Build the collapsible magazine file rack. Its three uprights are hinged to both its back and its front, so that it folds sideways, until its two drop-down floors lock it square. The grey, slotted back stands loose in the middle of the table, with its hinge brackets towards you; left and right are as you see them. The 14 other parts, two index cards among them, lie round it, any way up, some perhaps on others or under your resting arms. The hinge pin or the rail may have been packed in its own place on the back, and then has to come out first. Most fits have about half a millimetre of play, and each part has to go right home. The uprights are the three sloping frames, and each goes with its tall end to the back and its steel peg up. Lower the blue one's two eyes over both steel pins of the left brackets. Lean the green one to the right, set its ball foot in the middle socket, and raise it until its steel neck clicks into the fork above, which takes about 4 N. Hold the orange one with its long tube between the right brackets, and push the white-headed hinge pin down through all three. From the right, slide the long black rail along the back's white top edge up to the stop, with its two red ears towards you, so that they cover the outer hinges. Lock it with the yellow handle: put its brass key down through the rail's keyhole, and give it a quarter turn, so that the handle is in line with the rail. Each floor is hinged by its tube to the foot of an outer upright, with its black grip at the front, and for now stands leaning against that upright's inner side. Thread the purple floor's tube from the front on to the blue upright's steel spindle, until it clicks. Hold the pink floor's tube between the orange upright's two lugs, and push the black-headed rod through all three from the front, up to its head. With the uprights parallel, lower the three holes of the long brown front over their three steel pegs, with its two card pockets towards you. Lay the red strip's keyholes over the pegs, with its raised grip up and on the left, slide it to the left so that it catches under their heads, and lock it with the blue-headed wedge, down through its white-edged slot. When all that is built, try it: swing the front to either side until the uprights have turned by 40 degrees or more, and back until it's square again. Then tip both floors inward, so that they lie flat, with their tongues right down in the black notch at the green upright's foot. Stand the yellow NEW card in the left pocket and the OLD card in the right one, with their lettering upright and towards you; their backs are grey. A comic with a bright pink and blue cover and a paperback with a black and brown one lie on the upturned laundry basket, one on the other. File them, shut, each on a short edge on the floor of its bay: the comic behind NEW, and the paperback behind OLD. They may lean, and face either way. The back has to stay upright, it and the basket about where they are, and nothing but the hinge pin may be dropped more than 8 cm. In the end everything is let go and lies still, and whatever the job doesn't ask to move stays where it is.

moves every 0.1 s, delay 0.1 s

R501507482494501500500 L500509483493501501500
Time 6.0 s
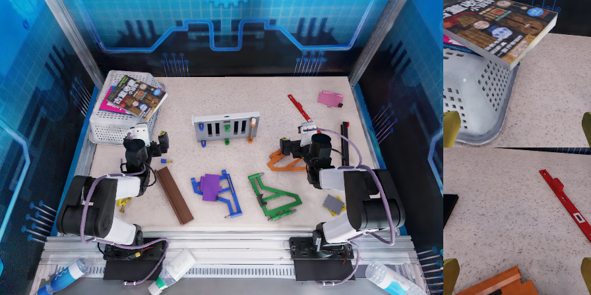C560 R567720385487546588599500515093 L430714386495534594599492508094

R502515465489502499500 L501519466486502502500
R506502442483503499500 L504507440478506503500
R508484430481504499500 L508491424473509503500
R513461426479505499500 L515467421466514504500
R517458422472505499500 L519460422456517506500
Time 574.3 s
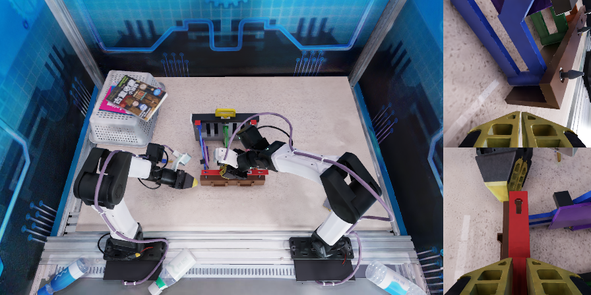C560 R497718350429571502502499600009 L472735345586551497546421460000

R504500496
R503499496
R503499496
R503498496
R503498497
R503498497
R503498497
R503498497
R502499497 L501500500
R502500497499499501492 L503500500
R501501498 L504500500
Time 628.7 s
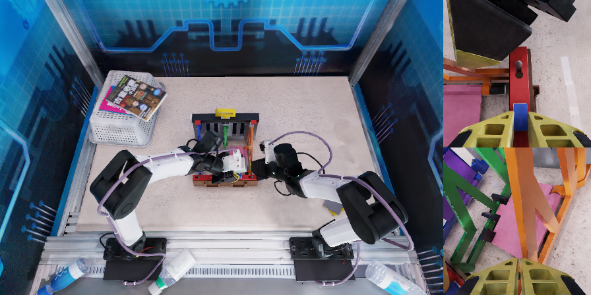C560 R524726361440561552580543542000 L509725348570571498499499400011

hold
R510500490498498499500 L500500501501499500520
R519500480495496498500 L500500500501499500520
R529494476493499497500 L500500501501499500516
R535487475492501497500 L506492509504499497500
R546489470485508495500 L506492509504499497500
R557497462477513492500 L506492509504499497500
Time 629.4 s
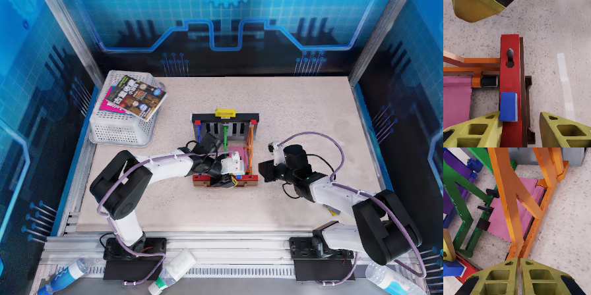C560 R534720357444563554583543536000 L507727346568573496499496400028

R566504454470518488540 L498486506503500497500
R568505449467520486540 L490480504502501498500
R572503445464522483540 L483475503500499498500
R577503440462524481540 L480470504499497497500
R581503435459526481536 L477462508498488494500
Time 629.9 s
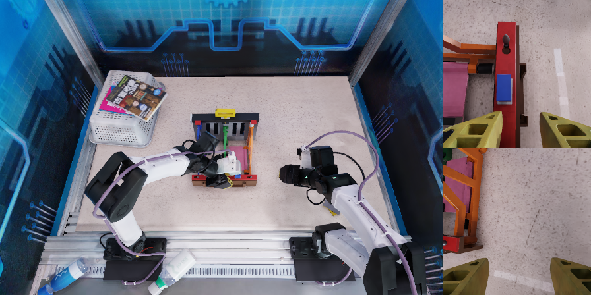C560 R564719344474587542594533490072 L499725345564576495503491401028

R580501432459527481517 L475456512496480492500
R573502434460526484500 L462455519494466490500
R565504438462525487500 L452456527493455488500
R548510449470520491500 L444465534493448487500
R534514461478515495500 L442473540495445487500
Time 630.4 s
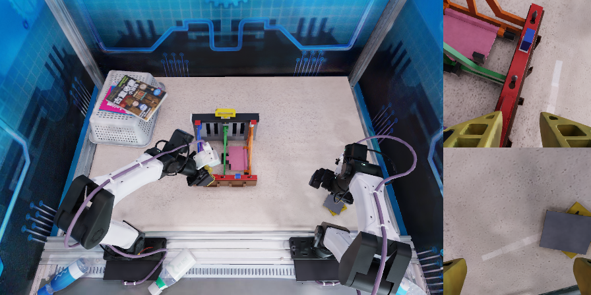C560 R589721331499599513585507448081 L481716346566574513541478412028

R515515473486506498500 L449491543497448489472
R504517479490502501500 L456504547501451490472
R498513484493499502500 L474512545504462492490
R498506488495499501500 L486512544508472493500
R499501490496499501500 L501504543512484494500
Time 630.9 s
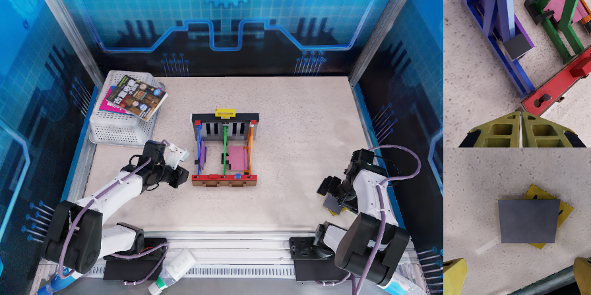C560 R593727327501600504582501442081 L464727350554578533580465451000

R499500490496499501500 L508499541514491495500
R498500488495499501500 L510487539516495495500
R498500487495499501500 L510479537517497495500
R498500487494500502500 L508476533516497495500
R498500487494500502500 L508477530515498496500
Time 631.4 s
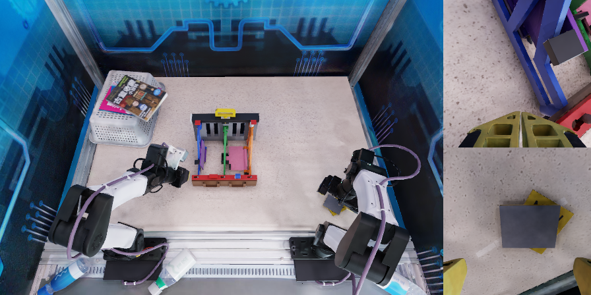C560 R593727328502600505582501443081 L464732354552577537583465456000

R497500487494500502500 L507479528514498496500
R498500488495500501500 L507479527513498496500
R498499488495500501500 L507480526513499496500
R498499488495500501500 L507480526513499496500
R498499487495500501500 L507480526513499496500
R498499488495500501500 L507480526513499496500
R498499488495500502500 L507480525513499496500
R498499488495500502500 L507480525513499497500
R498499488495500501500 L507480525513499497500
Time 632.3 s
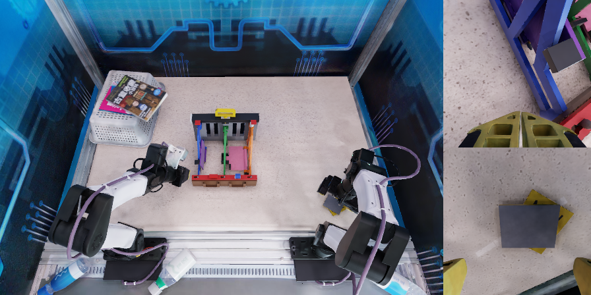C560 R593727327502600505582501442081 L464732354552576538583465456000

R497499488495499501500 L507480526513499496500
R498499488495500502500 L507480526513499496500
R498499488495500502500 L507480526513499496500
R497499488495500502500 L507480525512499496500
R497499488495500502500 L507480525512499497500
R498499488495500502500 L507481524512499497500
R498499488495500502500 L507481524512499497500
R497499488495499502500 L506481524512499497500
R497499488495499502500 L506481523511499497500
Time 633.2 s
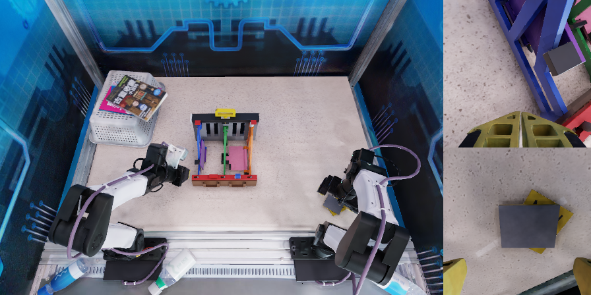C560 R593727327502600505582501442081 L464731355552576539583465456000

R497499488495500502500 L506481523511499497500
R497499488495500502500 L506481523511499497500
R497499488495500502500 L506481523511499497500
R497499488495500502500 L509473533516498496500
R497499488495500502500 L512465542521498494500
R497499488495500502500 L511466540519498494500
R497499489495499501500 L510468535517499495500
R498499491496499501500 L506480519509500497500
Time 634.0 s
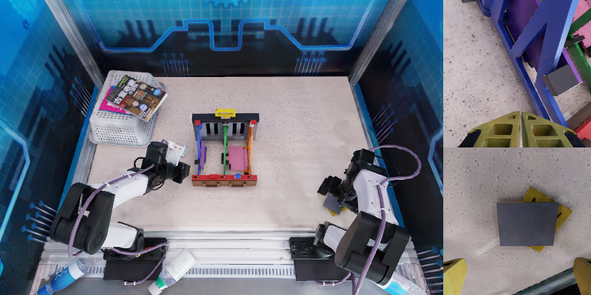C560 R593727326501600502582500442081 L465729359553572545583467454000

R499499494 L502492505503500499500
R499499496 L502493504
R499499497 L502492505503500499500
R500499498 L503490507504500498500
R500499498 L503489509505500498500
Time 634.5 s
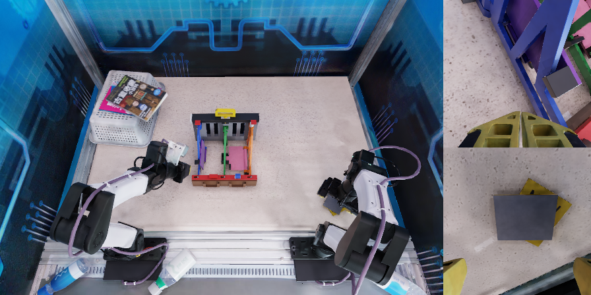C560 R593727325501600501582500443081 L465730358553573543583466455000

R500499498 L503488509506500498500
R500499498 L504488510506500498500
R500499498 L504488510506500498500
R500499498 L504488510506500498500
L504488510506500498500
L504488510506500498500
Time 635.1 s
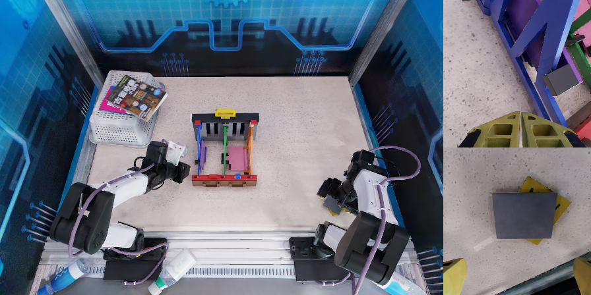C560 R593727325501600500582500443081 L465730358553573543583466455000

L503488510506500498500
L503488510506500498500
L503489509505500498500
L503489509505500498500
L503489508505500498500
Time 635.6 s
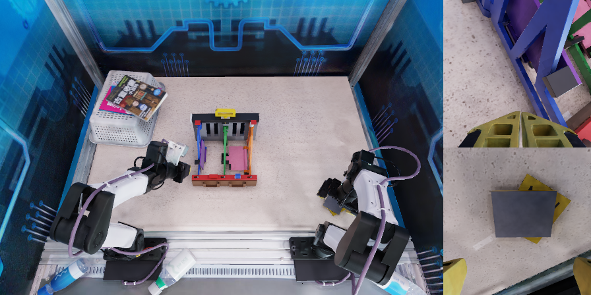C560 R593727324501600500582499443081 L465729359553573543583467455000

L503490508505500498500
L503489508505500498500
L503490508505500498500
L503490508505500498500
L503490508505500498500
L503490508504500498500
L503491507504500498500
L503491507504500499500
L503491507504500499500
L503491507504500498500
L503488510506500498500
L504484512507500498500
L504485512507500498500
L504485511506500498500
L503488509505500498500
L502491506504500499500
L502491507504500499500
L502491507504500499500
L502491507504500499500
L502491507504500499500
L502491507504500499500
L502491506504500499500
L502491506504500499500
L502492506503500499500
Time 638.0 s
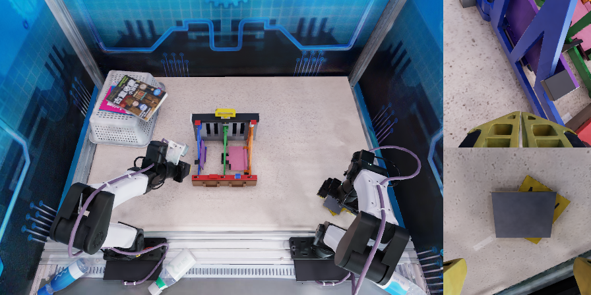C560 R593727325501600500582499443081 L465729359553572544583467454000

L502494506
L502494505
L501495504
L501495504
L501495504
L501495504
L501495504
L501495504
L501496504
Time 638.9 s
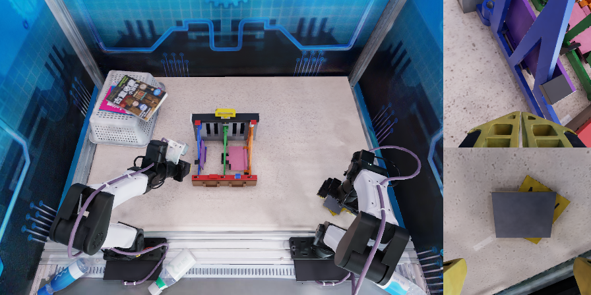C560 R593727325501600500582499443081 L466728360554571545582467454000

L501497502
L500498501
L500499501
hold
R500506500 L504499501
R501512499 L507499501501501500500
R502519499 L511498501
R502526497501500500500 L511499501502501500500
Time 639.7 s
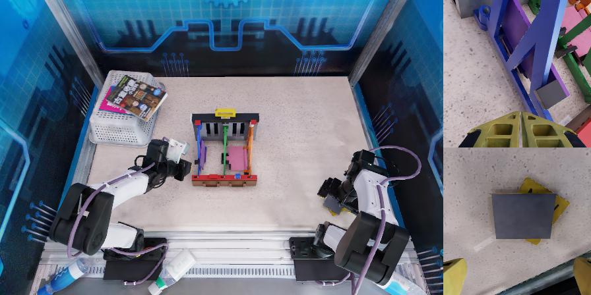C560 R593727325501600501582500442081 L468727360555570545581467452000

R501529496 L511500501
R501528497 L510502501
R501523500 L510504501
R500519501 L510504502
R499516500 L509505502
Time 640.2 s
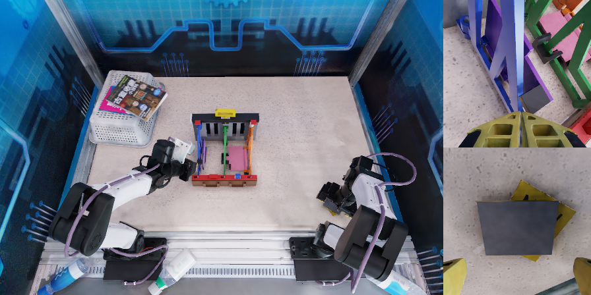C560 R594734324502600502582500442081 L472725360556569546580468450000

R499516499 L509507502
R498517497 L506508502
R497517496 L502508502
R497514496 L500507502
R497512496 L499507501
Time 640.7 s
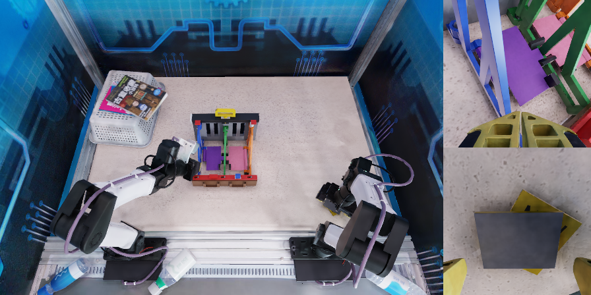C560 R595737325502600503582500442081 L475725360556569546581468450000

R497510496 L499507501
R496510495 L500507501
R496510494 L500507501
R496510494 L500507501
R496510494 L500507500
R496510494 L500508500
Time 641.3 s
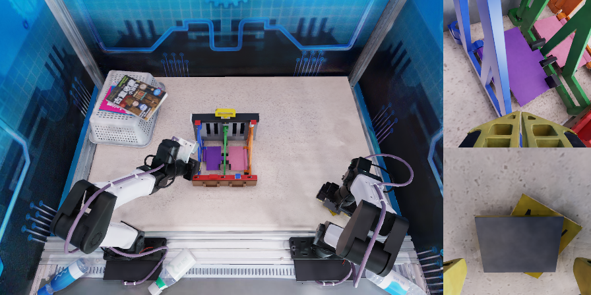C560 R595737325502600503582500442081 L475725360556569547581468451000

R496510494 L500507500
R496510494 L499506500
R496508495 L499505500
R498504498 L500505500
R499502500 L500505500
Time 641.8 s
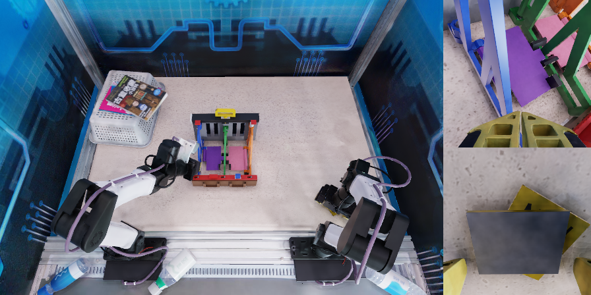C560 R594739324501600501582500443081 L475725360556569546581468451000

L500505500
L499505500
R499501499 L499506500
R499501499 L500505500
R499501499 L500504500
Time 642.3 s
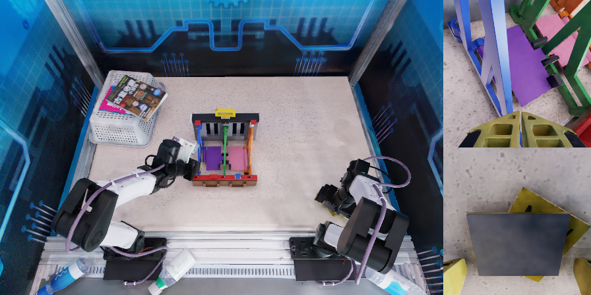C560 R594739324502600501582500443081 L475726360555569546581468451000

L499503500
L500503500
L500503499
L500503500
L500503500
L500503500
L500503499
L494503500
R499501500 L489503500
L487504500
R499501500 L485505501
R499501501 L489506501
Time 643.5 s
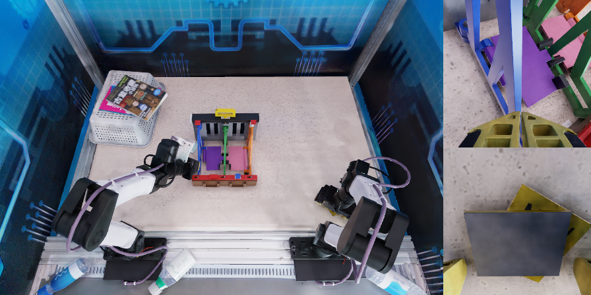C560 R594740324501600501582500443081 L472726362553569548583469453000

L494508502499503500500
L498510503498504500500
L499510506498504499500
L502504506500504499500
L504500504501503498500
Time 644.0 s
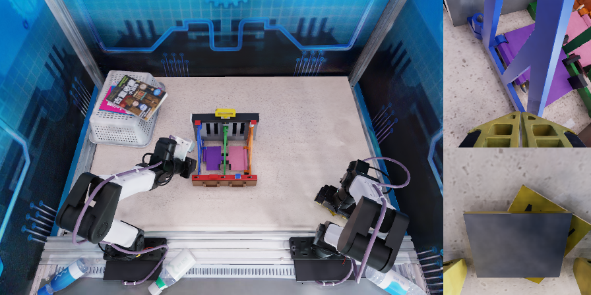C560 R594740324501600501582500443081 L471729364553571547583469454000

L506499500501504498500
L507500499500503499500
L507501498500503499500
L507501498
L507502497
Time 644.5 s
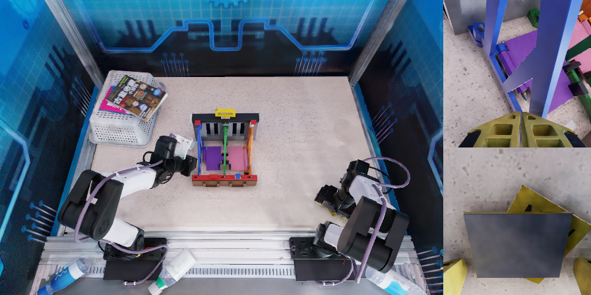C560 R594740324501600501582500443081 L472728365553570548582469453000

L507503497
L505503498
L505503498
L504502498
L504502498
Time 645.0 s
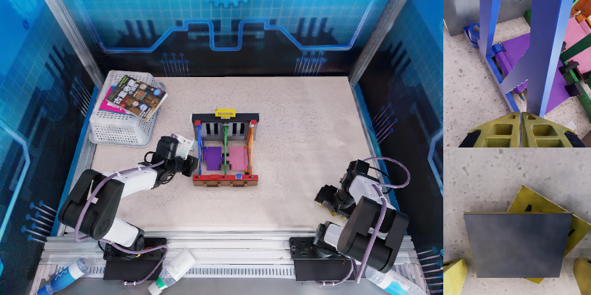C560 R594740324501600501582500442081 L473729365553570548582469453000

L504502498
L504502498
L504502498
L504502498
L503501498
L502501498
L502500498
L502500498
L502500498
L502500498
L502500498
L502500498
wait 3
R500500500500500500484 L497499498
R500500500500500500484 L493497497
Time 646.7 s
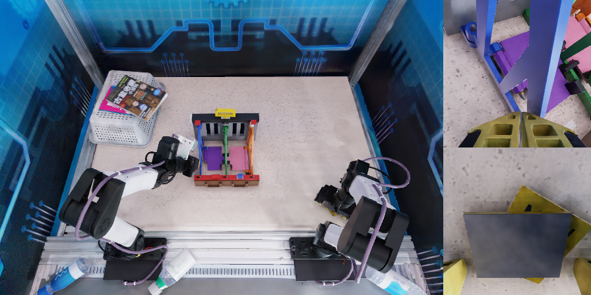C560 R594740324501600501582500442071 L473729365554570547582469452000

R500500500500500500477 L489495495
R500500500500500500486 L486494494
R500500500500500500491 L483492492
R500500500500500500492 L478493492
R500500500500500500492 L477496490
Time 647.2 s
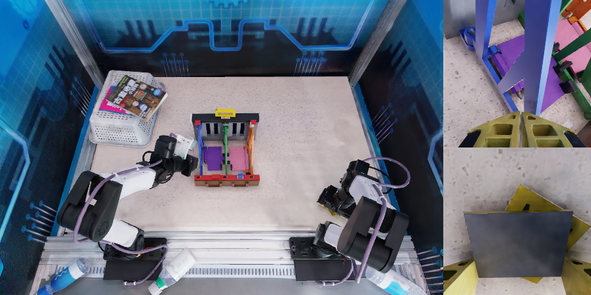C560 R594740324501600501582500442061 L471725365557567547580467450000

L477500489498500503500
R500495500 L481504488497500503500
R500490500 L485507488496500503500
R500485500 L488507489497500503500
R500479500 L488507490497499503500
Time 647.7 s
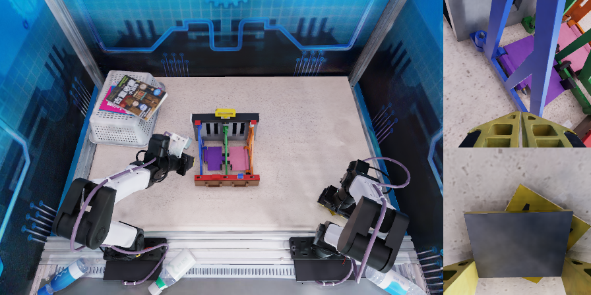C560 R594739323501600500582499442061 L469724364557568546580467450000

R501476502 L488506491498499503500
R501476502 L488506492498498503500
R500482500 L488506492498498503500
R499487498 L488505492498498503500
R499490499 L488505492498498503500
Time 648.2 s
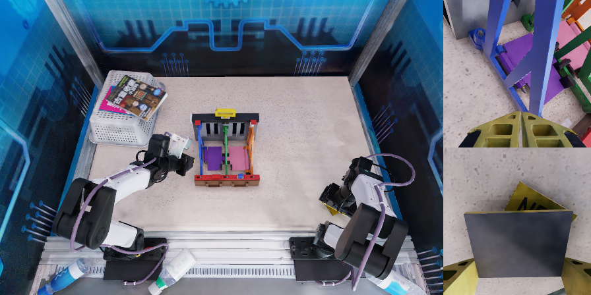C560 R594735323501600500582499442061 L469724364557568546580467450000

R500491501 L488505492498498503500
R501491502 L488505492498498503500
R501491503 L488505492498498503500
R501491503 L489505494499499503500
R501491503 L490506495499499503500
